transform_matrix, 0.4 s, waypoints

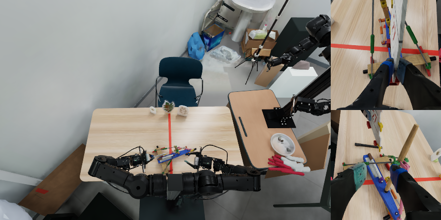R 171 -98 251, 31 90 -31, 92 -21 31, 30. L 196 105 198, 25 -84 -48, -96 -17 -21, 3. Camera -97 46 1329, 49 -3 -87, -4 -100 1
right matrix: -0.216 0.925 0.313 0.171 0.384 -0.214 0.898 -0.098 0.898 0.315 -0.309 0.251; gripper: 0.030
left matrix: -0.091 -0.963 0.255 0.196 -0.515 -0.173 -0.840 0.105 0.852 -0.207 -0.480 0.198; gripper: 0.003

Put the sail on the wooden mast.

right matrix: -0.018 0.820 0.573 0.191 0.383 -0.523 0.761 -0.113 0.924 0.233 -0.305 0.175; gripper: 0.038
left matrix: 0.063 -0.963 0.261 0.189 -0.445 -0.261 -0.857 0.125 0.893 -0.062 -0.445 0.176; gripper: 0.000
